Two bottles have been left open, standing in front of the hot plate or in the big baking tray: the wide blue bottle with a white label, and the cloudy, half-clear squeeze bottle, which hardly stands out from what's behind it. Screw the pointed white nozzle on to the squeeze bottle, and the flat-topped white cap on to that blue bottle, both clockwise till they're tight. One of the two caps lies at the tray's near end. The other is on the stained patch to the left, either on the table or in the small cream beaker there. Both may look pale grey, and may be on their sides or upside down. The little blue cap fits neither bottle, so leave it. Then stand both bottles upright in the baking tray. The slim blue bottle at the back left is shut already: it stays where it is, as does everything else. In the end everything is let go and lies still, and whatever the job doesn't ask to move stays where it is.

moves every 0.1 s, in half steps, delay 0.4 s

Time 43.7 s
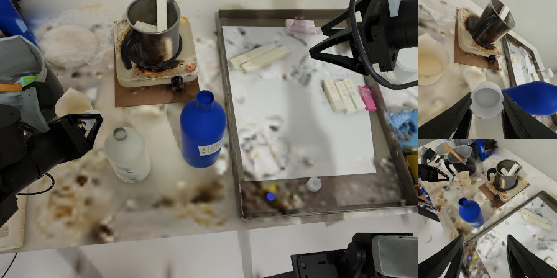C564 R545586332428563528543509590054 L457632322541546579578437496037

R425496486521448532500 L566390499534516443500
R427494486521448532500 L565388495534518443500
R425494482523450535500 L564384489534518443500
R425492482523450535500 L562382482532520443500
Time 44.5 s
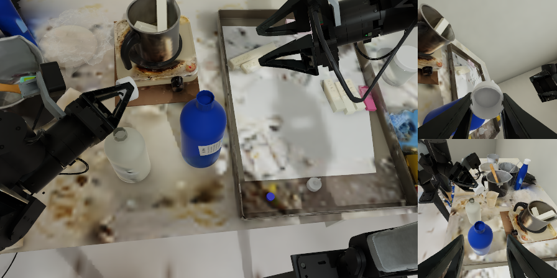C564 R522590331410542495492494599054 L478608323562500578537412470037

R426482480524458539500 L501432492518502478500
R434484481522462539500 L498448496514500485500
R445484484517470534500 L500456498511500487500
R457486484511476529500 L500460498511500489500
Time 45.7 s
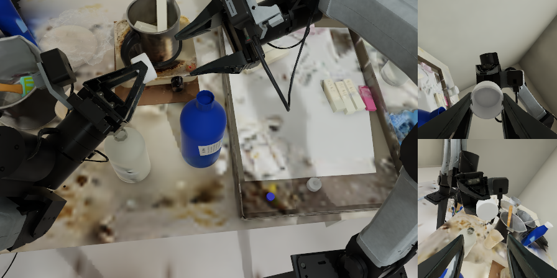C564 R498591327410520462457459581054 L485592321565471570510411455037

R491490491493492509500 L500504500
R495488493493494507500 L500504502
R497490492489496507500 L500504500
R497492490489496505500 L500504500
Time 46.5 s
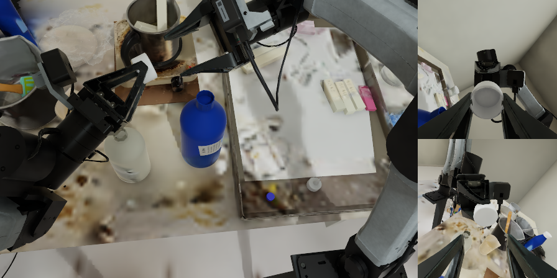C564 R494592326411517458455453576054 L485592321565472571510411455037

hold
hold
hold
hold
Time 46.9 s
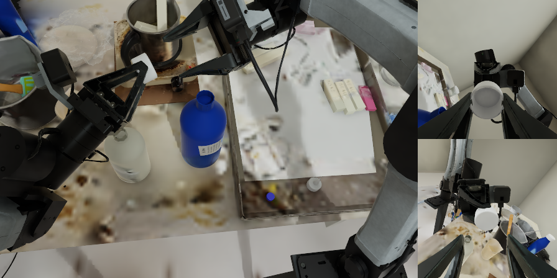C564 R494591325411514456455455577054 L485592321565472571510411455037

hold
hold
hold
hold
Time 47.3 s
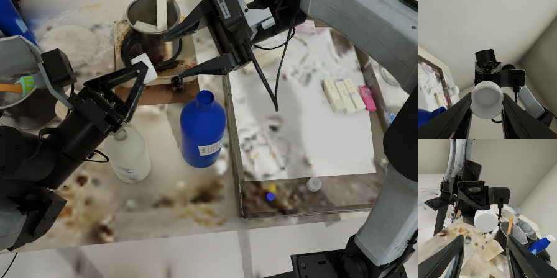C564 R494591325411513456455456578054 L485592321565472571510411455037

R485504490500498498500
R473506485
R469502485502496498500
R473492489506498501500
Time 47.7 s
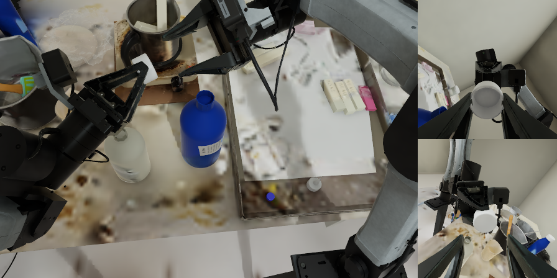C564 R494591325411513456455456578054 L485592321565472571510411456037

R476486498510502501500
R480490498508502501500
R486490501508504499500
R486492503510504499500
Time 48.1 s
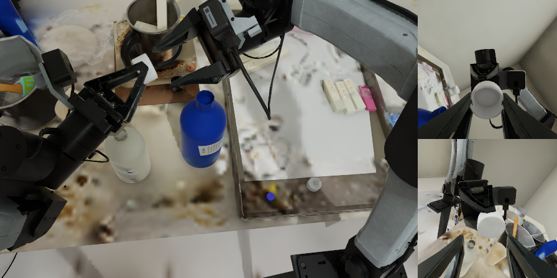C564 R489593322413512453452459578054 L485592321565472571510411456037

R488496501508506499500
R484496498508504499500
R482494498510504499500
R485490505512504501500
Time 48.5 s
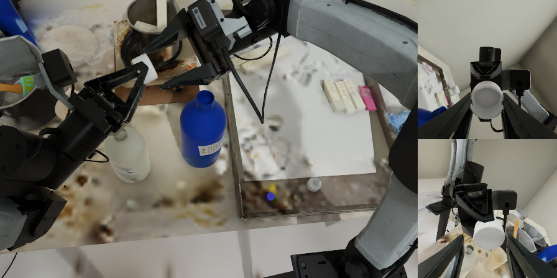C564 R487593321413512452452459577054 L485592321565472571510411456037

R491492505510506501500
R497492508510506501500
R499492508510506499500
R499490508510506501500
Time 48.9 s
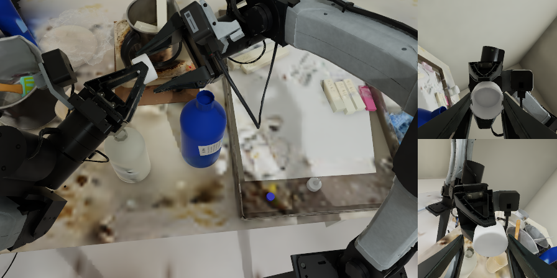C564 R485593320413512452451460577054 L485592321565472571510411456037

R499490506510506501494
R499490506508504501494
R500494504506502501488
R500500504502502498488
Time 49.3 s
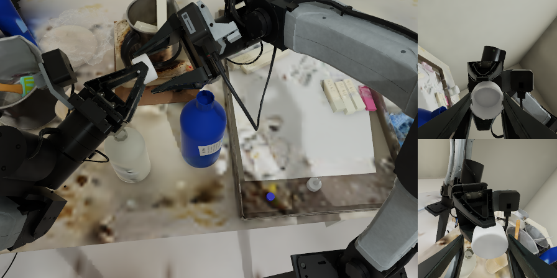C564 R484594320413512452451460578054 L485592321565472571510411456037

R500500504502500500488
R500500502500500500488
R500500502500500500488
R500500502500500500494
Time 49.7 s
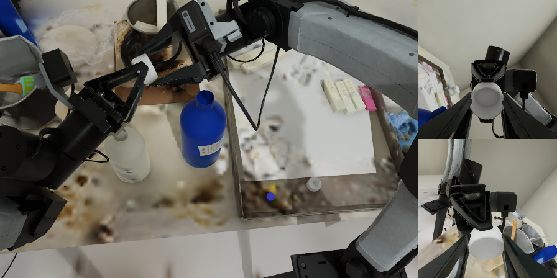C564 R484592320412514454453457577041 L485593321565472571510411456037

R500500502500500500494
R500500502500500500494
R500500502500500500504
hold
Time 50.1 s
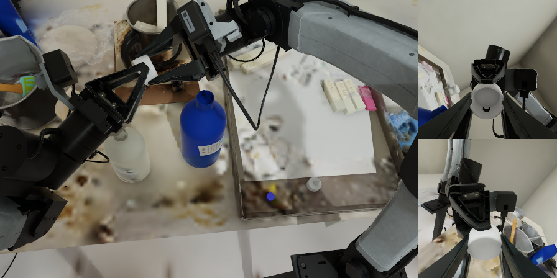C564 R484593320412514454453457577037 L485593321565472570510411456037

hold
L498500500500498500517
L500500500500498500517
L500500500500500500511
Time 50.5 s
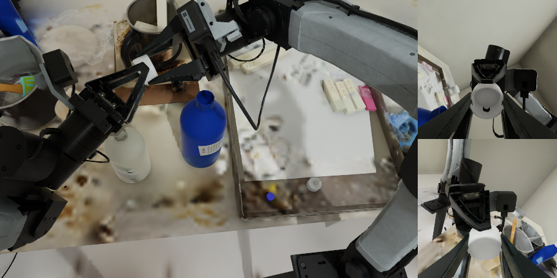C564 R484592320412514454453457577037 L485592321565472570510411456037

R500504500
R500504500
R498504500
R500504500
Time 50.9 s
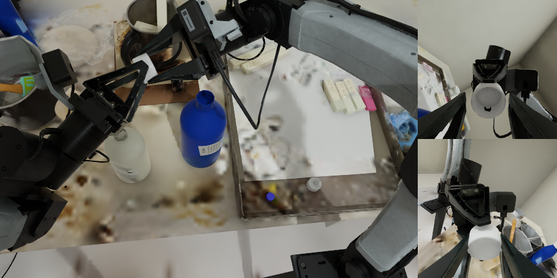C564 R484592320412514455453456577037 L485592321565472571510411456053

R500504500
R500504502
R498504500
R498504500 L484506484
L469512469
L459526445502498502540
L451522431506496503540
L462514440508498503527
R514504503507508489500 L479520448513488513506
R527504507514518477500 L497530453518480524500
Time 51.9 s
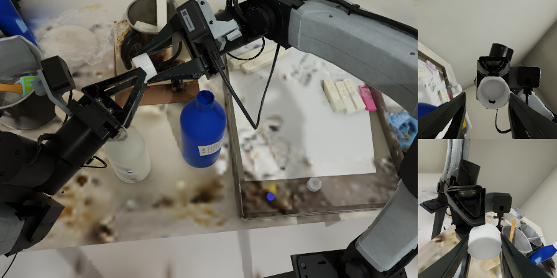C564 R484592320412514455453456577037 L483596318565475572512410458062

R539506508522524466500 L506546458517472532500
R550502507530526461500 L507546469518468538500
R552498503535524457500 L501538488518462538500
R552502499535520455500 L500540498516460542500
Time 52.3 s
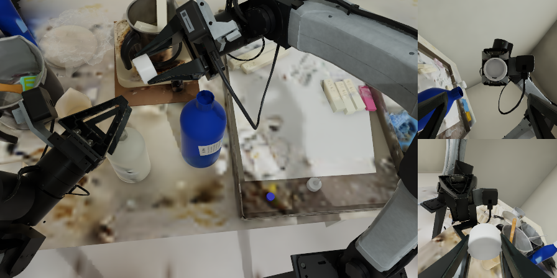C564 R484594321412518456453458577037 L479602308564478573519412457097

R550512501533516451500 L504542504514458542500
R550522503532514447500 L505540507514458544500
R548526503530510445500 L511536513514458544500
R548526503530508443500 L512522517514458542500
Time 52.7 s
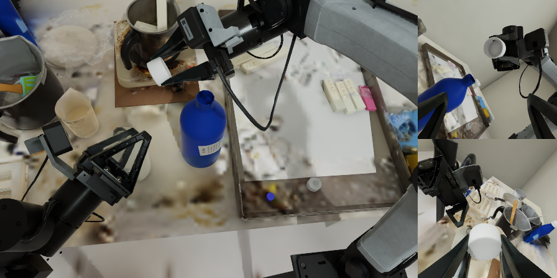C564 R489596322412536468454458578037 L484609303562484577537419454097

R544528501528506443500 L516518518514458540500
R542534500524504442500 L518522516512458541500
R542542504522504440500 L519532514510458543500
R542546506521504438500 L519534514508458543500
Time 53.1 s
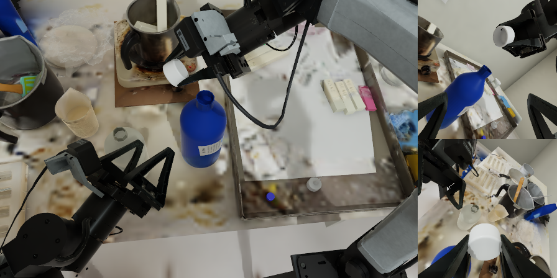C564 R495599324424562481449459575037 L489618302551494586563435458097

R544544507521504438500 L517536512507458545500
R546540507521504438500 L517536510505460545500
R547532509521504438500 L517540508505460547500
R547530509521504438500 L517544506503460549500
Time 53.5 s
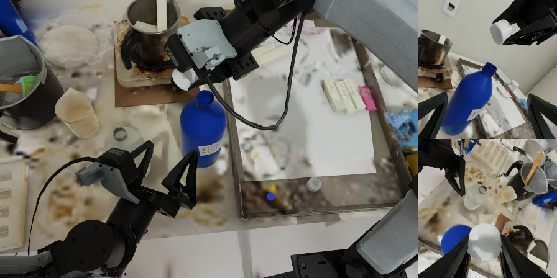C564 R498603325439578490441464572037 L495621303539497592579449465097

R545524509520504440500 L516544504503462549500
R544518507520506446500 L510540501501466544500
R542512506517506454500 L504534500500470538500
R536504504513506467500 L500530500498476534500
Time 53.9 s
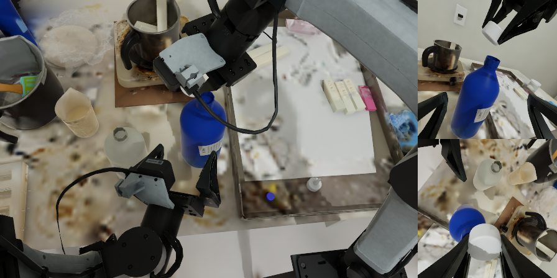C564 R501609326462592498433474569037 L501625304524499597592467477097

R530500503508504477500 L500526500499480530500
R524496500506502485500 L502526498499482526500
R518494500503500488500 L506528499499484526500
R514494497503500492500 L508526499498486524500
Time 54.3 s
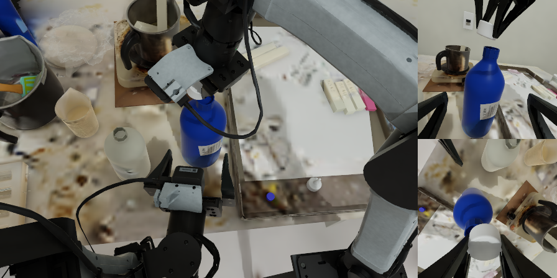C564 R504612327483598506429483568037 L505629305510500599598484490097

R512494497503500492500 L506520499498488520500
R511496495501500494500 L500516498498490516500
R506496497 L498516498499494514500
R504496498 L496518498499496512500
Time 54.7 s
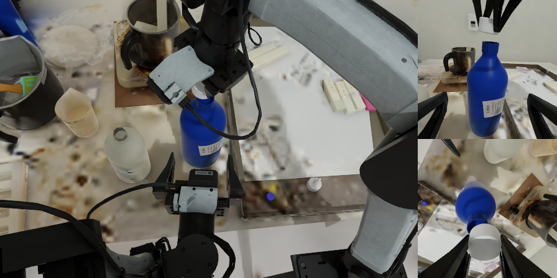C564 R505612328488599509429486569037 L507632305502500600600495498097

L498514498499498508500
L498510498
L498508498
L500506498
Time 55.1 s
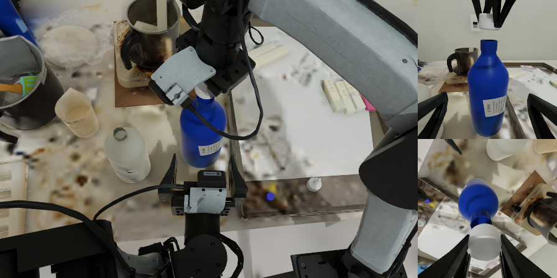C564 R507612327491599509429487569037 L508633305499500600600500501097

L500506498
hold
hold
hold
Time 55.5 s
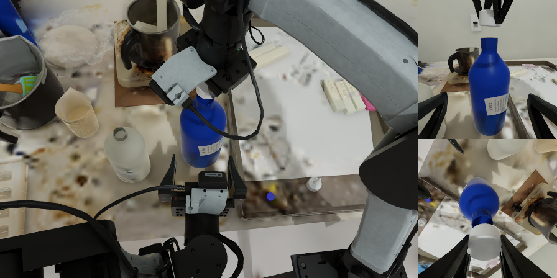C564 R507612327492599509429488569037 L507634305498500600600502502097

hold
R496512498498500498500 L503510528
R494522495494500495500 L504520557
R496522496494500495500 L505518551
R496526496493500493500 L500516558
R498526496493500491500 L504512557
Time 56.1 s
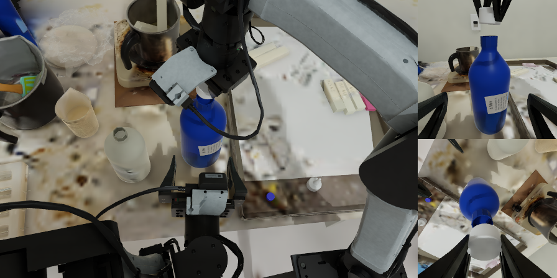C564 R507612327492599509429488569037 L507634305498500600600503502097

R499522494493500493500 L509510545498506498500
R501522494493500493500 L503512549
R500520496495500493500 L504512543498506502500
R500520498494500495500 L505514545498506502500
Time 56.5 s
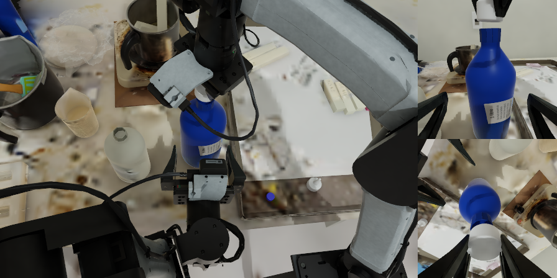C564 R507615327494600507429491569037 L507637312496500600600503504097

R500516500 L505516533
R500512500496500496500 L503516528498504504500
R500512498 L503512524498506502500
R500514498 L503512526
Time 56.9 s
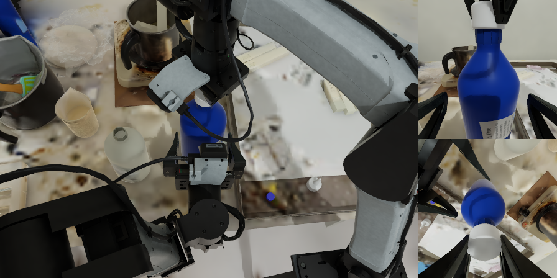C564 R507618327497600503428496569037 L508638319496500600600501504097

R500512498496500498500 L499512528
R500514498 L501512526
R500516498496500496500 L501512524
R500516498 L501512524
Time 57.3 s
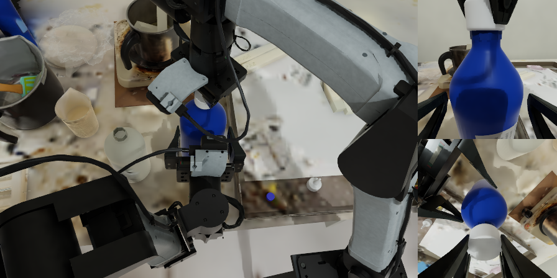C564 R507619327499600502428498570037 L508639323496500600600501504097

R500514498 L502510518
R500514498 L501510512
R500514498 L501510508
R500514498 L499510508
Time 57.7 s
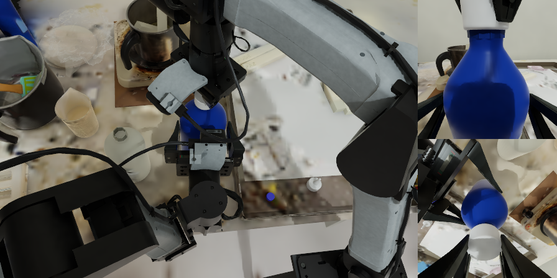C564 R507620327499600502428499570037 L508639326497500600600501503097

R500514498 L499510508498502502494
R500514498 L499510508498502504494
R500514498 L499508506498502502488
R500514498 L500504504498500502488
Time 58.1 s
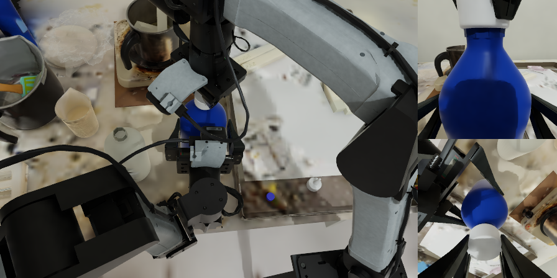C564 R507620327499600502428499570037 L508640327497500600600501503097

R500514498 L502500502500500500488
R500514498 L504500500500502500488
R500512498 L504500500500502500494
R500512498 L504500500500502500494
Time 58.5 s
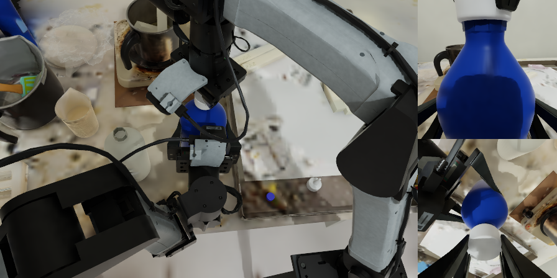C564 R507620327499600502428499570037 L508641328497501600600502503087

R500514498 L504500500500502500494
R500512498 L504500500500502500504
R500512498
R500512498
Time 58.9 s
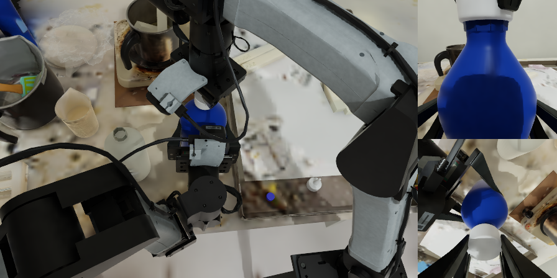C564 R507620327500600502428498570037 L507641328497501600600502503086

R500512498
R500512498
R500512498
R500512498
R500512498
R500512498
R500512498
R500512498
R500512498
R500518498
R500524500
R502530500
R504534498494500495500
R504534498494518495500
R504534498494538495500
R504534498492556495500
R504534498492566495500
R502534498492570495500
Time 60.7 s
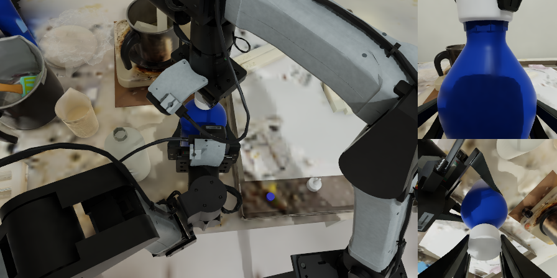C564 R507620327499600502429498570037 L507641328497501600600502503086

R502534498492572495500
R502532498492570495500
R502530498492570497500
R502528498492568497500
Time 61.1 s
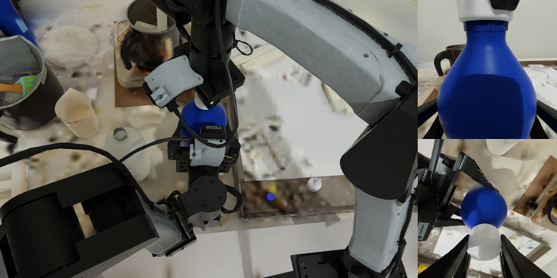C564 R507620327499600503447497584037 L507641328497501600600502503086

R502526498494570497500
R502524496494570497500
R502522496494570497500
R502522496494552497500
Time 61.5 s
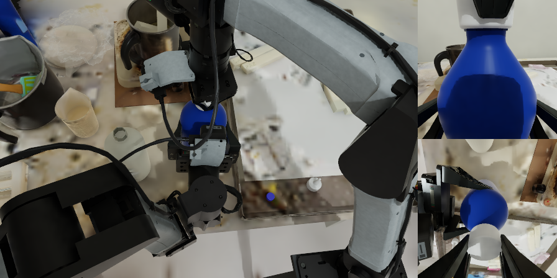C564 R507621327500600502478498598037 L508641328497501600600502503086

R502522496494532497500
R502522496494518497500
R502522496492510497500
R502522496492506497500
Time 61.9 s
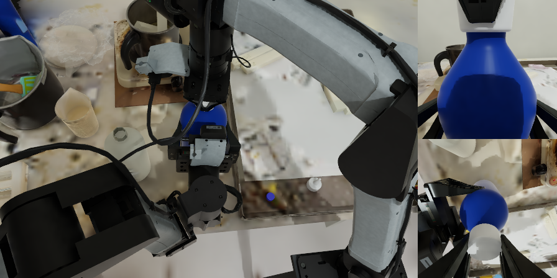C564 R507621327500600503510497599037 L508641328497501600600503503086

R502522496494504497500
R502522496494504497500
R502522496492502497500
R502522496492502497500
